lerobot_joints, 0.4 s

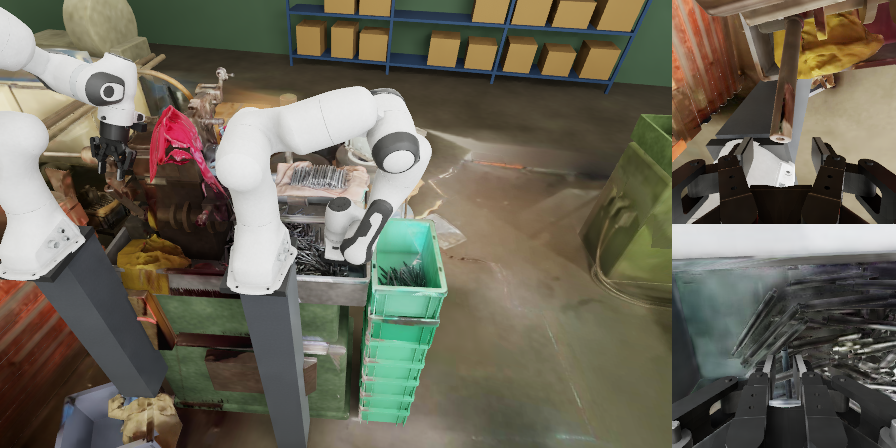R joints -84 71 15 -124 -153 165 -147, 200 -497 83, 12 5 -99, 3 100 5, 17. L joints 9 -39 -56 -166 -30 111 -50, 166 173 480, -31 27 -91, -20 -96 -21, 50. Camera -751 -565 1117, 75 5 -65, 7 -100 1
{"right_j1.pos": -84.0, "right_j2.pos": 71.2, "right_j3.pos": 14.8, "right_j4.pos": -124.1, "right_j5.pos": -153.3, "right_j6.pos": 165.2, "right_j7.pos": -147.4, "right_grip.pos": 20, "left_j1.pos": 8.5, "left_j2.pos": -39.3, "left_j3.pos": -55.7, "left_j4.pos": -166.0, "left_j5.pos": -30.1, "left_j6.pos": 110.7, "left_j7.pos": -49.6, "left_grip.pos": 59}

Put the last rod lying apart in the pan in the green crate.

{"right_j1.pos": -81.3, "right_j2.pos": 73.4, "right_j3.pos": 13.9, "right_j4.pos": -121.4, "right_j5.pos": -153.1, "right_j6.pos": 165.8, "right_j7.pos": -148.3, "right_grip.pos": 20, "left_j1.pos": 8.5, "left_j2.pos": -39.3, "left_j3.pos": -55.7, "left_j4.pos": -166.0, "left_j5.pos": -30.1, "left_j6.pos": 110.7, "left_j7.pos": -49.6, "left_grip.pos": 59}
